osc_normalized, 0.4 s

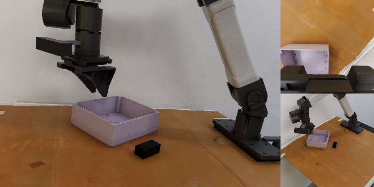R 351 -132 76, -3 1 -100, 55 -84 -2, 40. Camera 448 497 257, -30 -92 -27, -95 27 14

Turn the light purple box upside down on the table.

[-0.007, 0.008, -0.111, -0.007, 0.005, 0.010, 0.15]
